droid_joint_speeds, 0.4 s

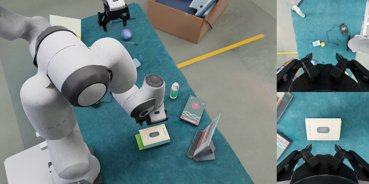R joints 3 3 11 -161 -3 165 67, 358 -157 64, 0 0 -100, -100 10 0, 85. L joints -1 -41 1 -153 0 113 44, 332 246 324, 1 0 -100, -100 0 -1, 85. Camera 113 -615 1080, 21 52 -83, 93 -36 0

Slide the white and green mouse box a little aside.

[0.01, 0.09, -0.03, 0.01, -0.09, 0.07, 0.06, 0.00, 0.00, 0.00, 0.00, 0.00, 0.00, 0.00, 0.00, 0.00]
